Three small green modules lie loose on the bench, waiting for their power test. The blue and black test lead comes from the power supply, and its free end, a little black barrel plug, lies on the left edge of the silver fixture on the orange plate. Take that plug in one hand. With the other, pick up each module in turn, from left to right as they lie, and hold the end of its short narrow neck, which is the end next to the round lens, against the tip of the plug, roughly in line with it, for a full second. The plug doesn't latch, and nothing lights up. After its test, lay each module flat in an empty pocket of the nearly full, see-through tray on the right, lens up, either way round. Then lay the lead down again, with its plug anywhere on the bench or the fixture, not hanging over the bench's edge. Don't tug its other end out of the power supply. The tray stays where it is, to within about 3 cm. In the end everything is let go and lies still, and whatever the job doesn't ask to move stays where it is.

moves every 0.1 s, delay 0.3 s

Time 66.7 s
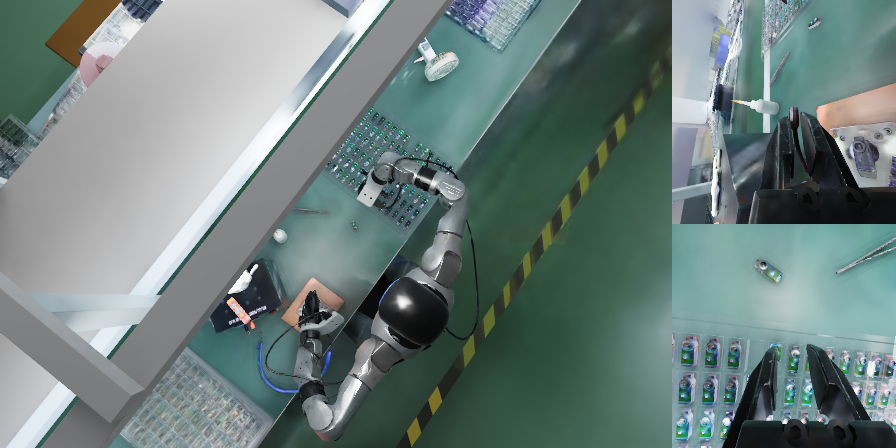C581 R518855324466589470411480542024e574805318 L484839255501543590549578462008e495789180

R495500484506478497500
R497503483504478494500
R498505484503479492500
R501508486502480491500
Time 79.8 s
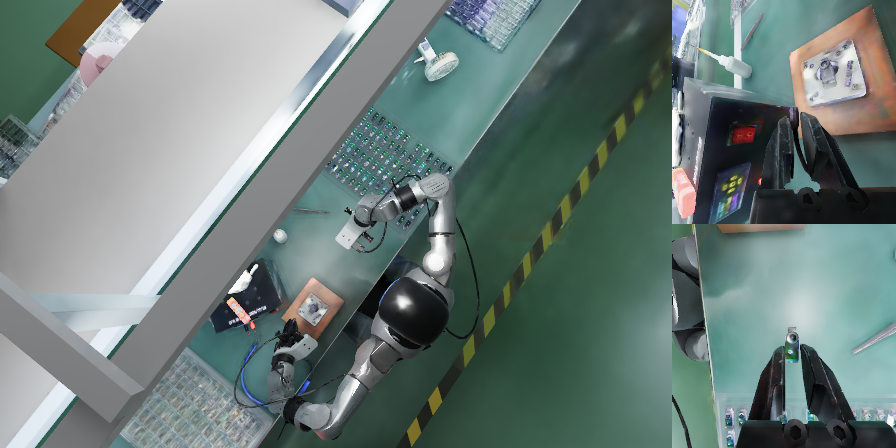C581 R514848298478592469421501561012e565790318 L467846234511562577562556445008e492795181

R520509534 L472508489493496495493
R520510534e516506498 L480509489494494496493
R520511533e513508498 L487510490495493496493
R516509532 L492511492496493495493
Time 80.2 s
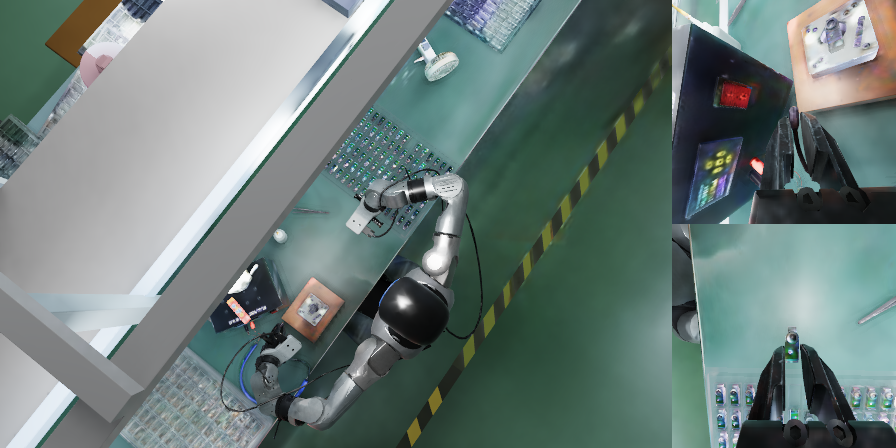C581 R521851308479592468420502559012e572791318 L459851231515568572566547442008e489803184

R507502524 L495508494497495496493
R508504520 L499506495499495497493
R510505518 L502505496499495498493
R511507517 L504506497500495498493
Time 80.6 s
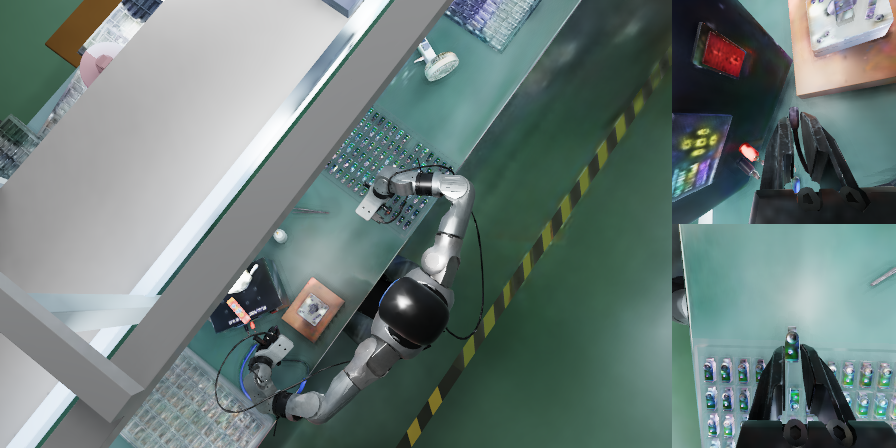C581 R525855316479592468419502558012e575793317 L457855229514570569572541444008e488806185

R509506515 L503505497499495498493
R509506513 L503506496499496498493
R507505511 L502504496499497499493
R507504510 L501504496498497499493
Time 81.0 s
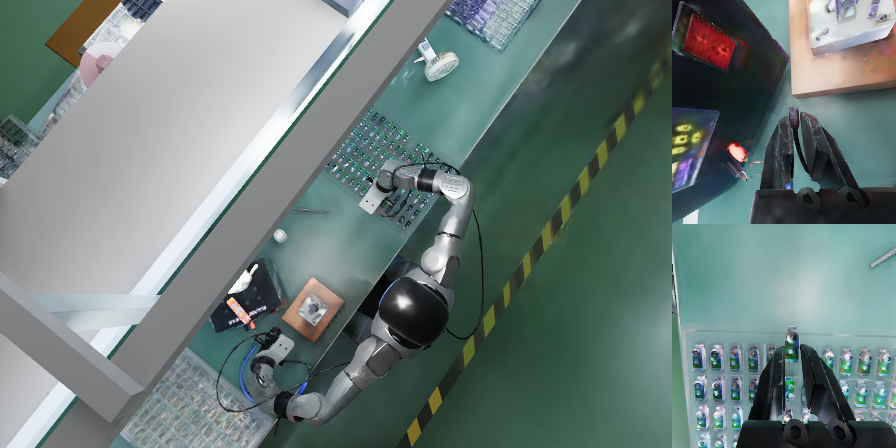C581 R527857320478592468419501558012e576793317 L458856230513570571575539447008e488805184

R507504510 L501503496498497499493
R508504509 L501503495498497499493
R507505509 L502504495499497499493
R506503507 L500503495
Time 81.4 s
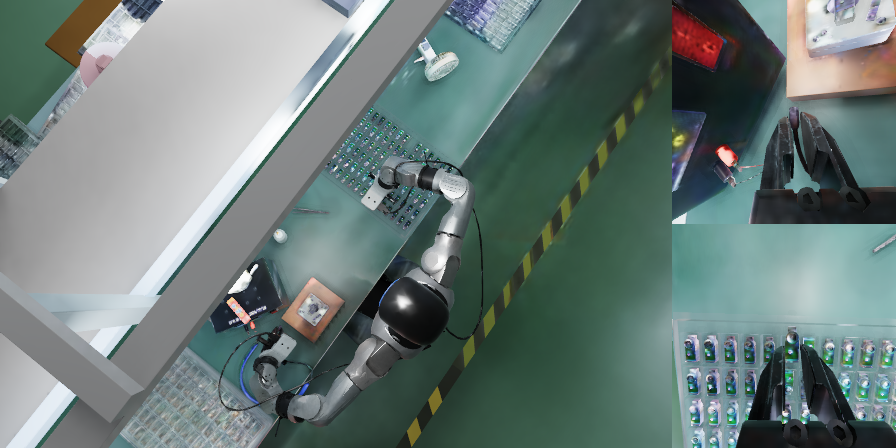C581 R529858323478592468419500558012e576794318 L460858230513570571577538449008e489805184

R505502506 L499501496
R505501504 L498500496
R505501504500502498490 L498500496
R504501504 L498500496
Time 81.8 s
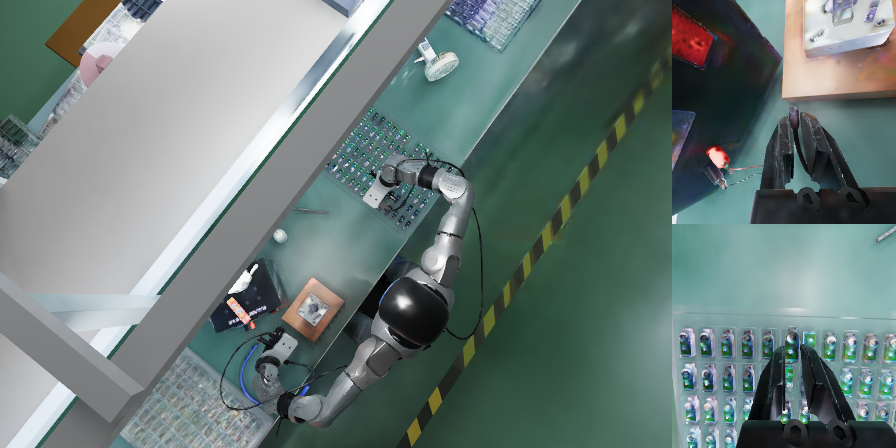C581 R529859324478592468419500558012e576795318 L461859229513569571578537450008e489805183

R504501504500503498490 L498500496
R503501503 L498500497
R502500502 L499500497
L499500498
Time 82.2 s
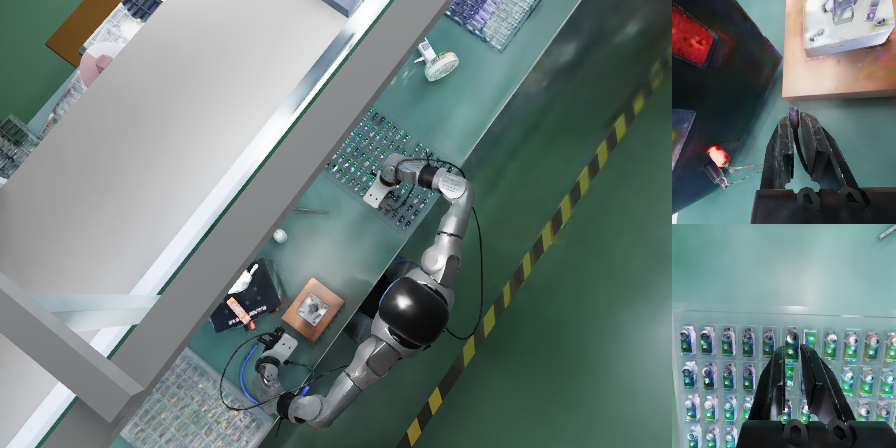C581 R530859325479592468419501559012e576795318 L460859229512570571579537450008e489804183

hold
hold
hold
hold
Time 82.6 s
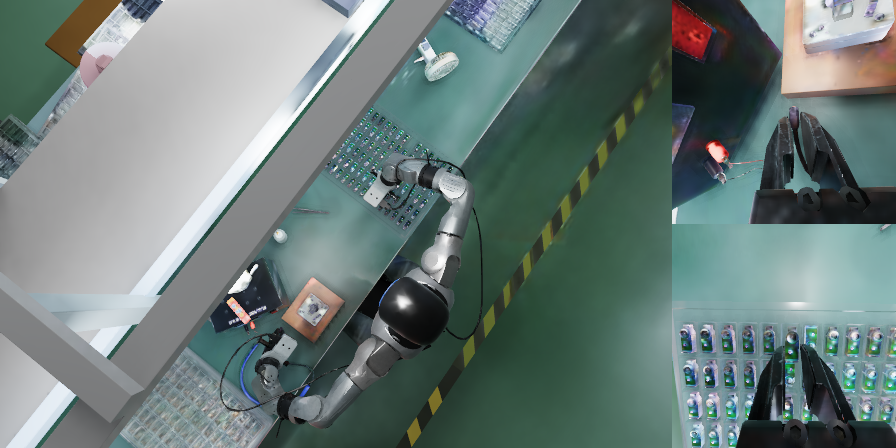C581 R530859325479593469420502559012e576795318 L460859228512570570579536450008e489804183

R500503499 L502504500
R500506499 L503507501
R500507499 L503509501
R499505499 L503507501
R500505499 L503507500
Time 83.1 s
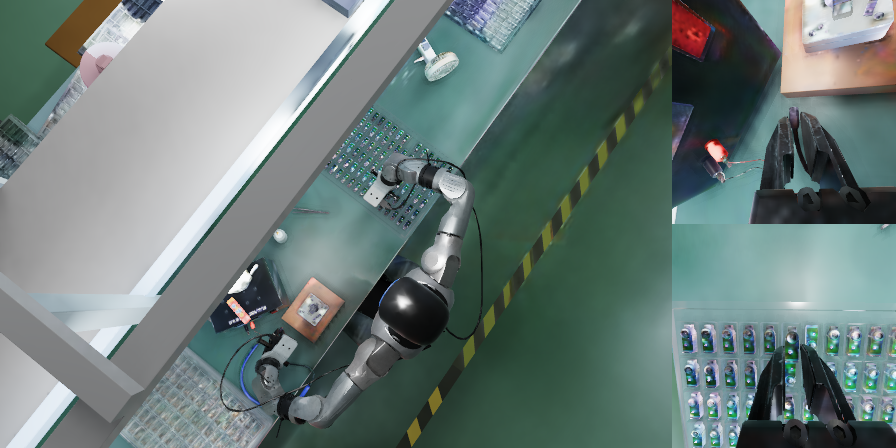C581 R531860325479593468420502560012e576795318 L460860228511570570579537451008e489805183

R500506499 L503507500
R500507499 L504509501
R500507499 L504509501
R500505500 L503507501
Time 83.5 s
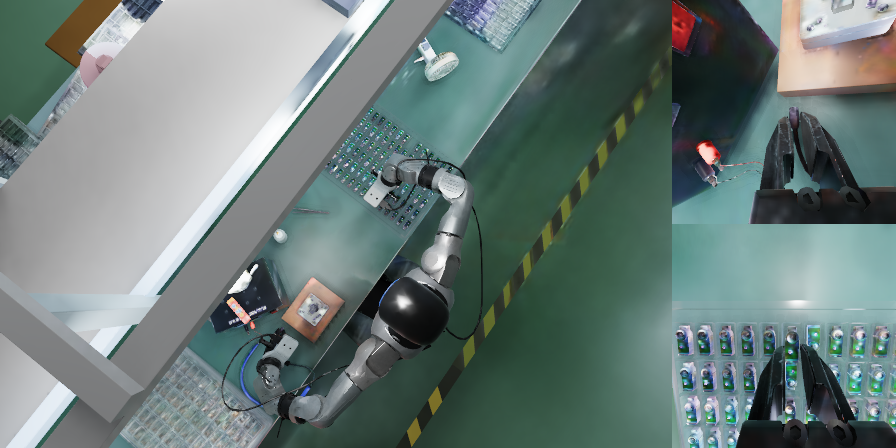C581 R531861325478592468420502561012e575796318 L461862228511570570579537451008e489806183

R500503500 L502504500
L502503500
L502503501
L502503501
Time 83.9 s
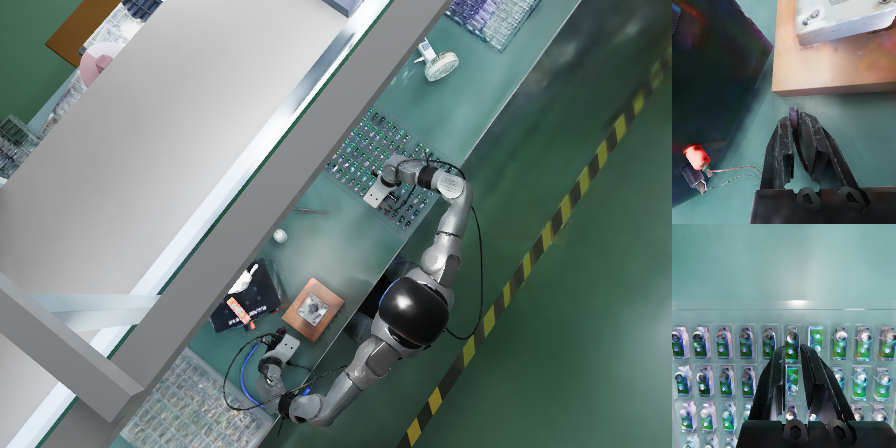C581 R531863325478592468421502561012e575797318 L461863228511570570579537451008e489807183

L502502501
hold
hold
hold
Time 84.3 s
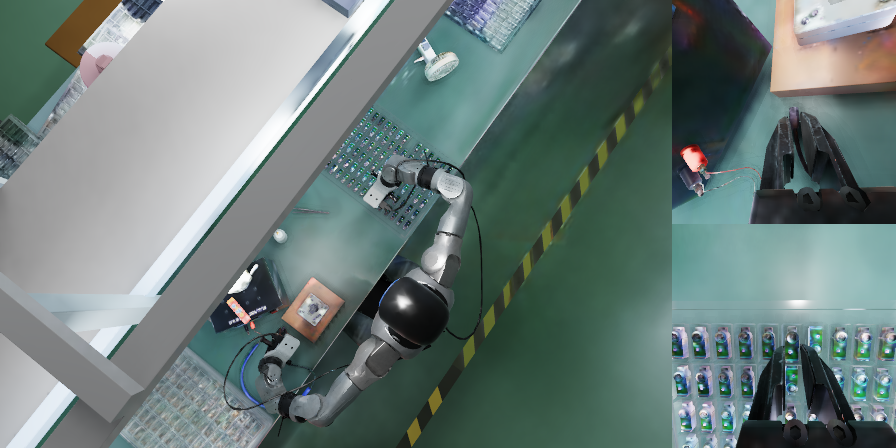C581 R531863324479592468420502560012e575797318 L461863229511570570579537451008e489807183

R500500499500499500514 L501501500500500500523
R500500500500500500510 L501501500500500500523
R500500500500500500507 L500500500500500500516
hold
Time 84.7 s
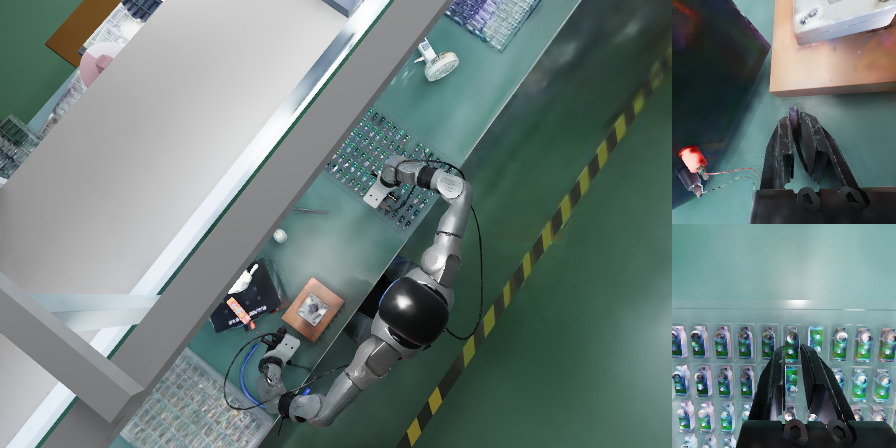C581 R531863324479592468420502560018e575797318 L462864228512570570579536451021e489807183

hold
hold
hold
hold
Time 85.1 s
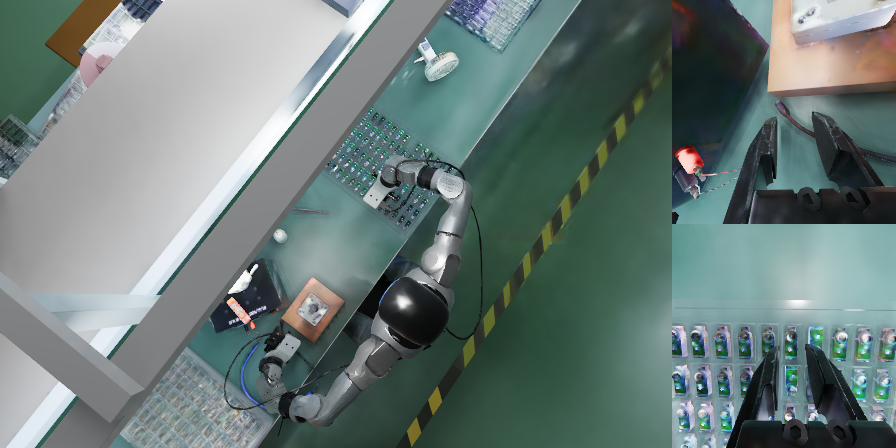C581 R531863325479593469420502560022e576796318 L462864228512571570579536450029e490805183

hold
R502491501 L499491499
R503483503 L499483497
R506474508 L500474495
R506471511 L500469495
R511468517 L501463495
R514466523 L502460495
R509476517 L502472498
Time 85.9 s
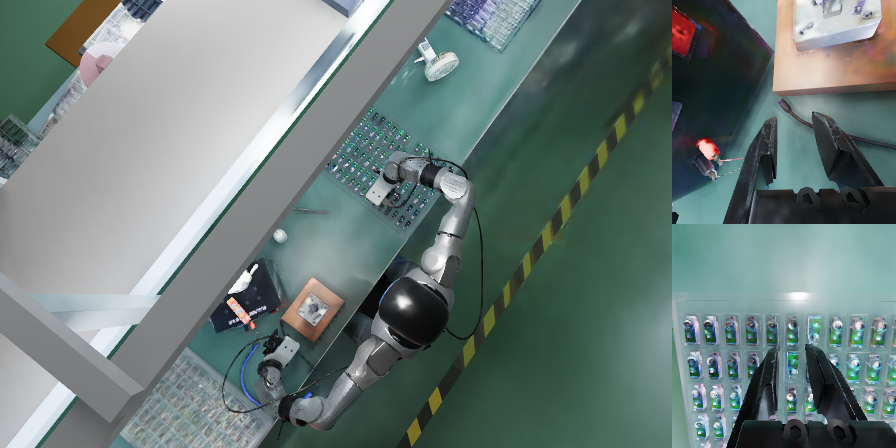C581 R534855328480593469420503559022e577793317 L461855225511571569579536450029e491800182

R502487508 L501487502
R498495502 L500496503
R498496501 L499497501
R497496501 L499498501
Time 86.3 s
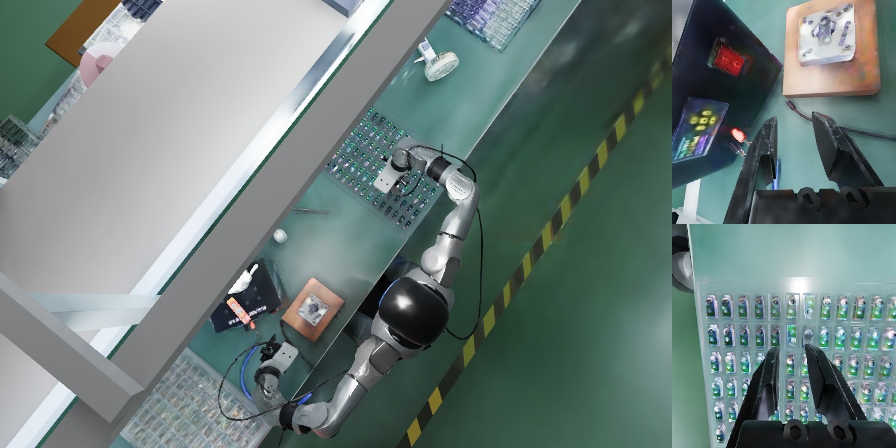C581 R537849333480593469419503559022e578792317 L462847224512571570579535450029e493795181

R497496501 L499498501
R498497501 L499498501
R499498501
hold
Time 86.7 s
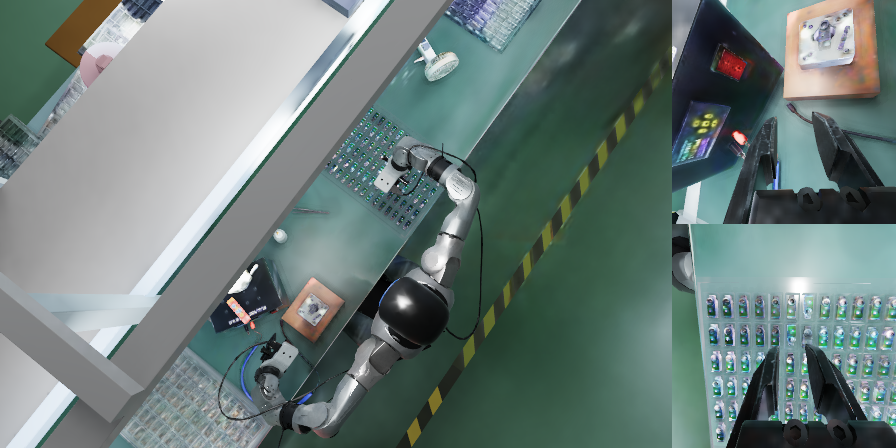C581 R537848333479593468420502559022e578791317 L462847224512570570579536451029e493794181

hold
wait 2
L500502504501493497470
L500504509502486493470
L501506512502480490484
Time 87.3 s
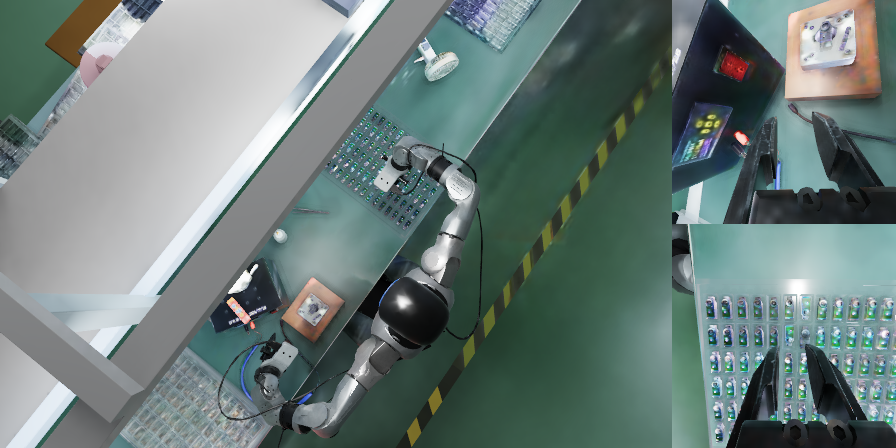C581 R537848333479593469420502560022e578791316 L462847225512570570579536451029e493794181

L502509512502479489500
L502510512502479489500
L502510512502479489500
L502510511502479488500
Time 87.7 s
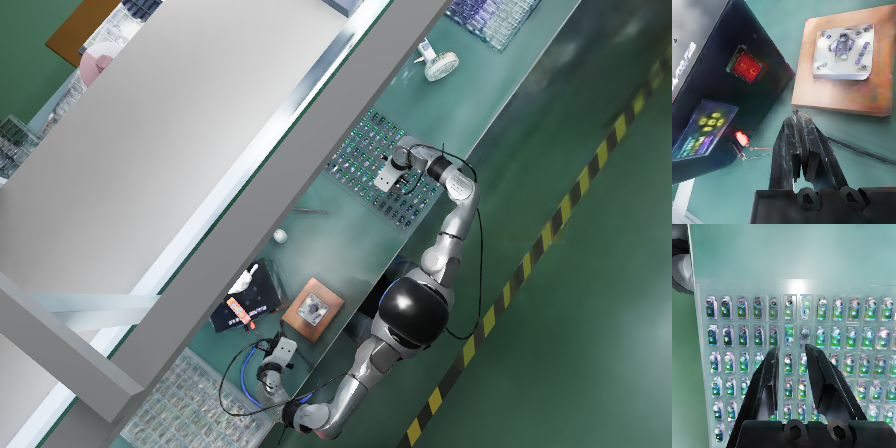C581 R537848333479593469420502560022e578791316 L461847229503567574589531468000e494792180

L503510511502479488500
L503512511502479488500
L503513511502479489500
L503515511502479489500
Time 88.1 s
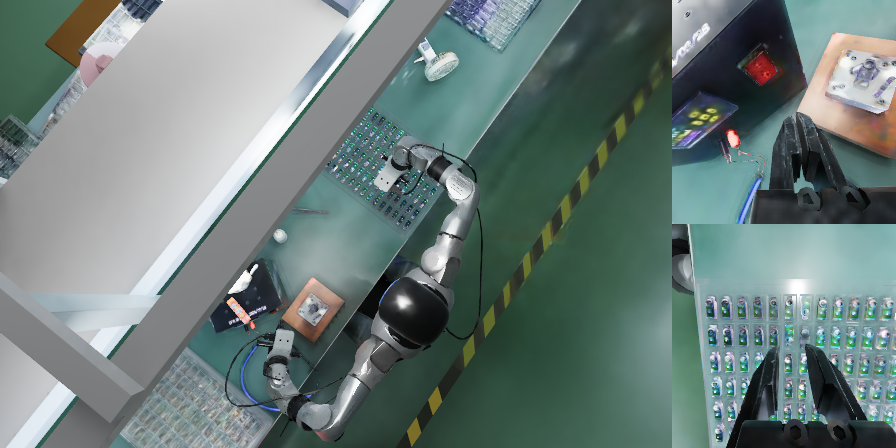C581 R537848333479593469420502560022e578791316 L461849234493564576598520492000e495790180

L503516511502479489500
L504518512502480488500
L503518512502480489500
L501512512501488493500
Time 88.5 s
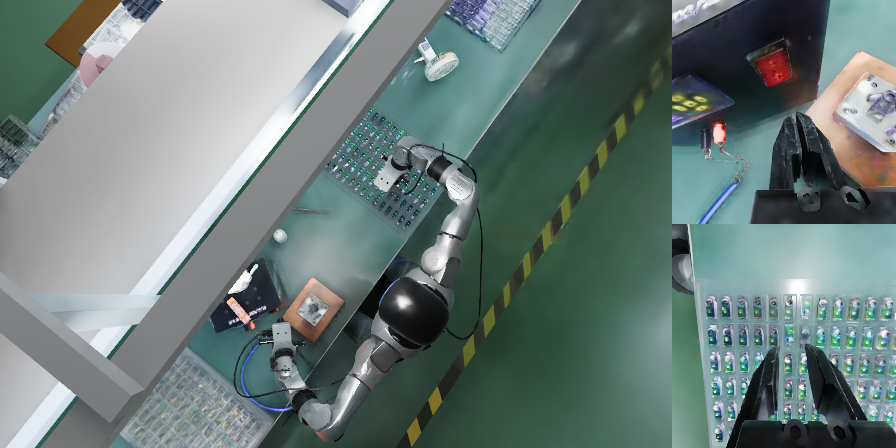C581 R537848333479593469420502560022e578791316 L461852238480564575598509519000e495790180

L500506511500495497500
L498502511
L499502512
L500501513
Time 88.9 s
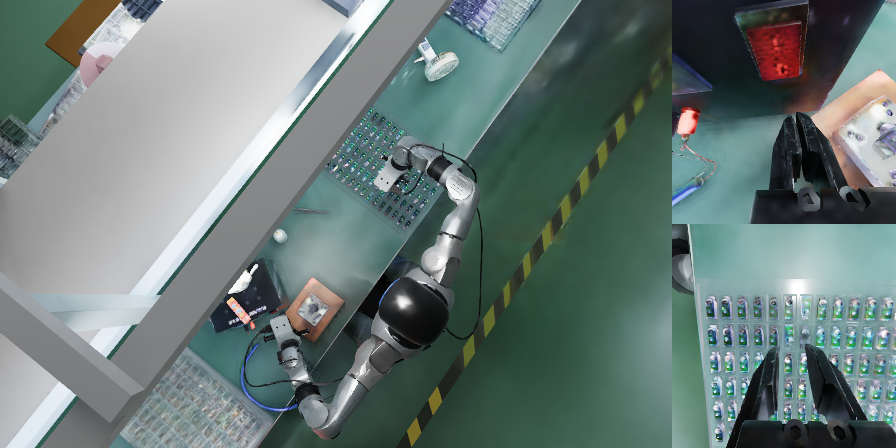C581 R537848333479593469420502560022e578791316 L460857242473565571593499536000e493794181

L499499515501500500500
L500499516
L500497519502499501500
L501493523504500502500
